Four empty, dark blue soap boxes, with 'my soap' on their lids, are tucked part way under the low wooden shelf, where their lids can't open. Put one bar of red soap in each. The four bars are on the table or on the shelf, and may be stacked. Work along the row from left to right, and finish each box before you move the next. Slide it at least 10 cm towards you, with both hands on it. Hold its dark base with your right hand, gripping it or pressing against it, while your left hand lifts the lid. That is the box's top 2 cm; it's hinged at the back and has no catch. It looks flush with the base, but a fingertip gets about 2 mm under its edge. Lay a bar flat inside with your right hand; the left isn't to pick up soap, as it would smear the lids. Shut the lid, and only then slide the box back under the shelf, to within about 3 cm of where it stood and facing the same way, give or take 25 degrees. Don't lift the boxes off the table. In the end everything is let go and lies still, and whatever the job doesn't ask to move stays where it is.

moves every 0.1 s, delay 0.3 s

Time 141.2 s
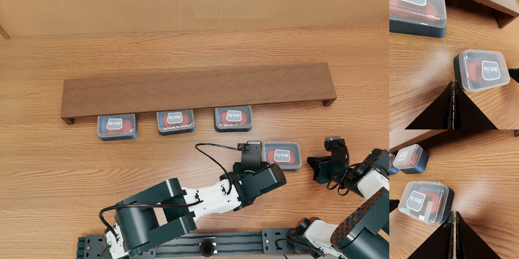C569 R584717307461573556592533520000 L548712303536573558593465488000

R473508491496499510500 L522509491497508497500
R479508498497498510500 L525509498496506498500
R486508505497497509500 L528511506496505498500
R496508517497495510500 L537511519496503498500
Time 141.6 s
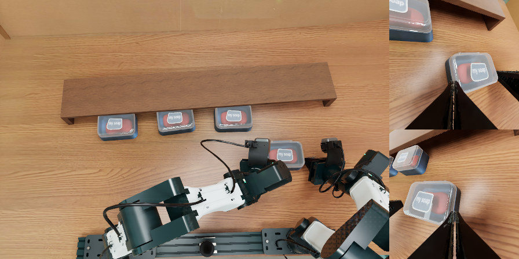C569 R583717306464574557593533516000 L552711304540571558591462483000

R503505529498494509500 L542510526496503498500
R503503538500493508500 L541509532496503497500
R500503542501493507500 L536509535496504497500
R491504545500493507500 L528510538496504498500
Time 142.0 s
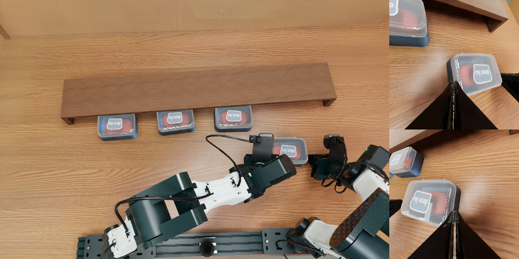C569 R587718311464575555593534514000 L556712310538571559592464485000

R486504548500494508500 L523511539497505498500
R481504549499495508500 L518512539497505499500
R479506549498496508500 L515513539497506499500
R477506541498496507500 L514513531497507499500
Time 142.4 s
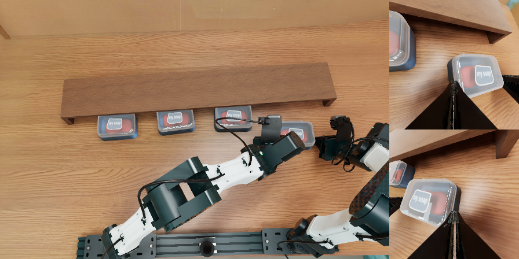C569 R593719326462575554592533518000 L563712325537571560592463488000

R477506534498497507500 L514514523496507499500
R479506519498497507500 L515514508496507499500
R480506509498497507500 L516514498496507499500
R480506502498497506500 L516514492496507499500
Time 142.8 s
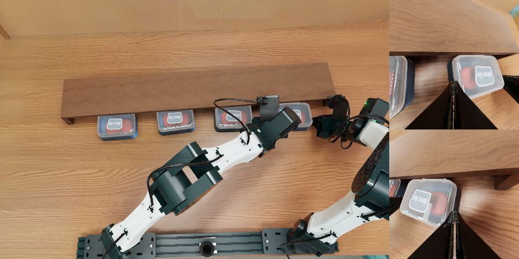C569 R593719342460575553592534521000 L563713341536571561592463489000

R480506500499497506500 L515514491496506499500
R480506500499496506500 L515514491496506499500
R479506500499496506500 L515514491496506499500
R479505499498496506500 L514513491496506499500
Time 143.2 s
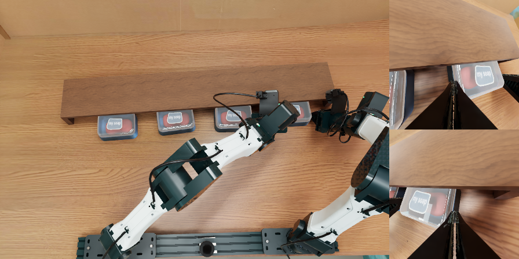C569 R593719345460575553592535520000 L563713343536571560592463488000

R479505499499496506500 L514513491496506499500
R479505499499496506500 L513512491496506498500
R479505498499495506500 L513512490496506498500
R479505498499495506500 L513513490496505498500
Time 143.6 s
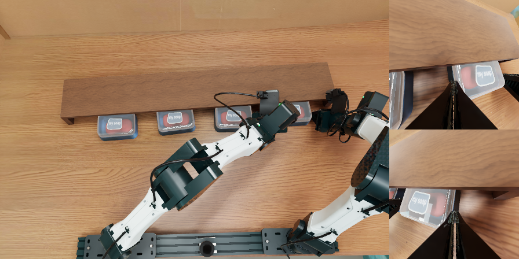C569 R593719345461575554592535519000 L563713344536571560592463488000

R492506498499497503500 L504515495496502502500
R505507498499498501500 L495517499496499505500
R512505499 L487515499496499505500
R520501500 L480512499497499504500
R521487489 L479499487498499503500
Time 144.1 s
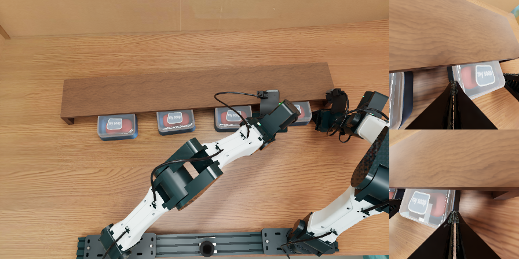C569 R593719346461575553592535519000 L563713344536572560593464488000

R520474479 L480482477499499503500
R510467462503500497500 L493462463
R504460453506499495500 L505454450
R499465451505499496514 L502463446502498500514
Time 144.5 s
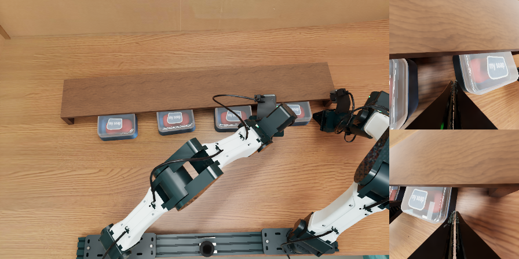C569 R596719343456575550590540519000 L560717340534576556594467488000

R499475455502499497514 L489475452501496502514
R503482464501499497530 L471481467500494503531
R505483469501499497522 L463480478501493502522
R506483472501499497532 L460476482502493502532
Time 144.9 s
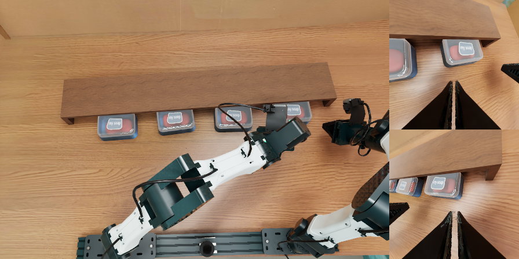C569 R597706329457574552590538519009 L564703323538574555592465483007

R508481474502499497522 L460476481502494502522
R510478476503499496531 L461478478502495502532
R513475478503498495522 L461480477502496503522
R513476483504498494522 L465484481502496503522
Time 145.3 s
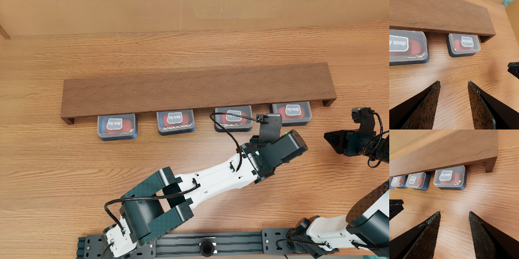C569 R597699319457574551590540519051 L556695315537575555593465486050

R512480487504498493512 L470488485502495503513
R509488492504498494506 L477496493501495503506
R507493496503499495500 L483503498501495504500
R506496498502500496500 L486507500501496504500
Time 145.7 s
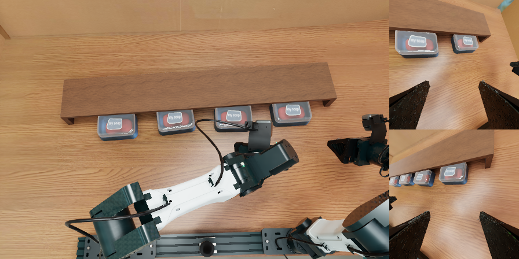C569 R599693312456574551589541519086 L547687307538574556592464485085

R505496498501500497500 L486507501501496504500
R505496498501501497500 L487507501501496504500
R505496498501501497500 L487506501501496504500
R504497498 L490504501501497503500
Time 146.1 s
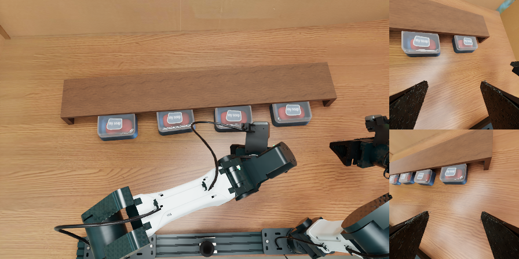C569 R600691311456573552590538521089 L545685305537574556592464486088

R503498498 L494501501
R502500499 L497499500
hold
hold
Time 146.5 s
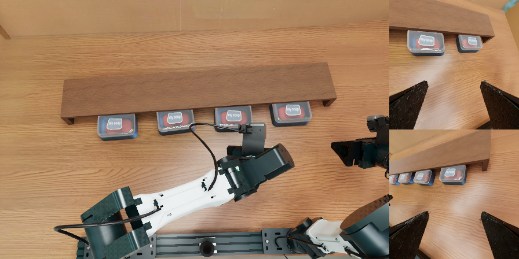C569 R601690311458573553591537521089 L543687306534575557594467488088

hold
hold
hold
hold
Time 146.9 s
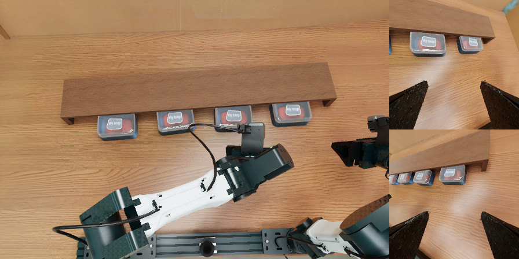C569 R601690311458573553591536521089 L542686306533574558594467489088

hold
hold
hold
hold
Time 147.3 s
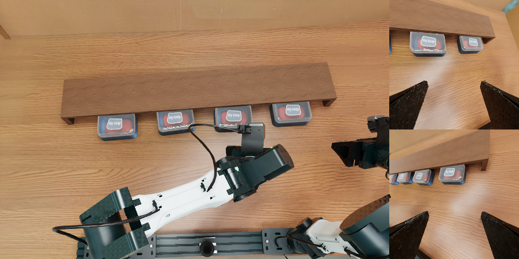C569 R601690311458574553591536521089 L542686306533574558594467489088

hold
hold
hold
hold
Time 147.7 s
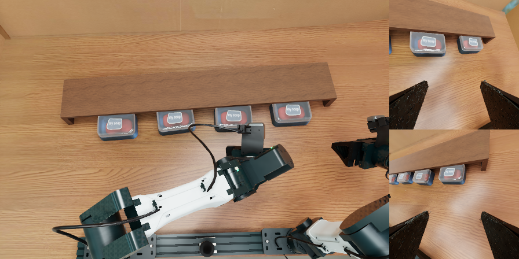C569 R601690311459574553591536521089 L542686306533575558594467489088

done
